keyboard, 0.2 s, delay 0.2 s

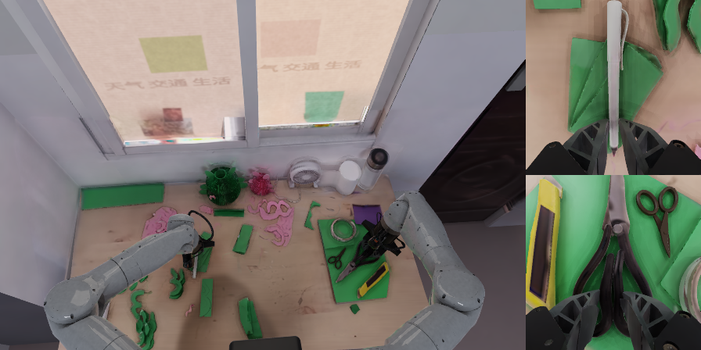R 365 1223 398, -26 94 -22, -65 0 76, 25. L -233 1223 408, 1 98 18, -100 0 1, 9. Camera 1246, 0 87 50, 100 0 0

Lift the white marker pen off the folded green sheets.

R> r1 z12 L> x9
